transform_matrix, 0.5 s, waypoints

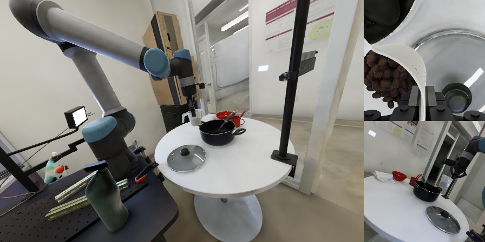R 416 -93 268, 7 7 -99, -72 -69 -10, 4. Camera 45 -520 430, 52 79 -32, 77 -60 -22
matrix: 0.694 -0.717 0.073 0.416 -0.720 -0.690 0.073 -0.093 -0.002 -0.103 -0.995 0.268; gripper: 0.004

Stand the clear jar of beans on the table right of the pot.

matrix: 0.431 -0.898 0.090 0.471 -0.903 -0.428 0.047 -0.242 -0.004 -0.102 -0.995 0.198; gripper: 0.000
